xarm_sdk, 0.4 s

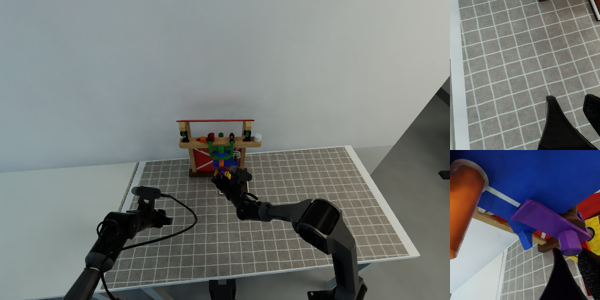R 434 31 128, 86 34 -38, -2 -72 -70, 16. L 266 250 164, 50 -13 -86, -24 -97 1, 32. Camera -101 43 889, 67 -4 -75, -6 -100 0
right.set_servo_cartesian([433.6, 31.1, 127.5, -118.3, -37.5, -50.4])
right.set_gripper_position(133)
left.set_servo_cartesian([266.1, 249.8, 164.0, 179.4, -31.2, -13.8])
left.set_gripper_position(268)

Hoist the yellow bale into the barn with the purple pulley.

right.set_servo_cartesian([433.4, 13.4, 131.8, -117.3, -37.3, -51.9])
right.set_gripper_position(0)
left.set_servo_cartesian([266.4, 249.9, 164.2, 179.4, -31.3, -13.8])
left.set_gripper_position(264)
